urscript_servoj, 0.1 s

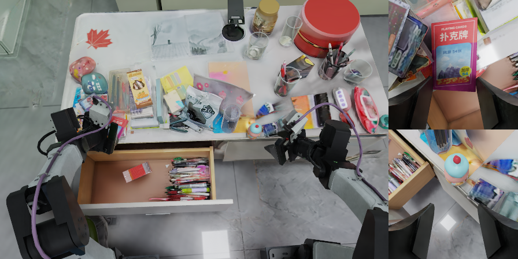R joints -11 85 34 8 -46 -33, 344 -217 545, 64 61 -47, 69 -73 -1, 61. L joints 16 105 59 -10 28 36, 408 316 504, 60 -31 -73, -47 -88 -1, 59. Camera 56 51 1362, 39 -2 -92, -6 -100 0
servoj([-0.1950, 1.4872, 0.5993, 0.1363, -0.7971, -0.5782]) # right
rq_move(75) # right
servoj([0.2790, 1.8365, 1.0225, -0.1660, 0.4830, 0.6217]) # left
rq_move(82) # left

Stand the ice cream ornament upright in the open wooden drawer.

servoj([-0.1234, 1.5832, 0.6237, 0.2492, -0.7437, -0.5113]) # right
rq_move(73) # right
servoj([0.2990, 1.8129, 1.0001, -0.2031, 0.4947, 0.6400]) # left
rq_move(199) # left
